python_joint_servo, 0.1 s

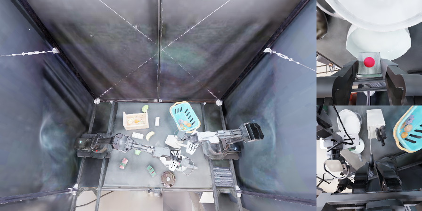R joints 6 -22 22 0 88 33, -34 -228 237, -1 1 -100, 90 -45 -1, 11. L joints -9 44 -30 167 -44 -161, -137 -166 78, -23 -51 -83, 92 -38 -3, 36. Camera -231 10 1258, 44 -1 -90, 1 -100 1
right.servo_j([0.107, -0.387, 0.385, -0.006, 1.540, 0.580])
right.gripper.move(0.011)
left.servo_j([-0.151, 0.768, -0.516, 2.912, -0.768, -2.804])
left.gripper.move(0.036)

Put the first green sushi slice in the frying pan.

right.servo_j([0.105, -0.365, 0.384, -0.009, 1.538, 0.577])
right.gripper.move(0.000)
left.servo_j([-0.157, 0.873, -0.649, 2.965, -0.769, -2.859])
left.gripper.move(0.000)
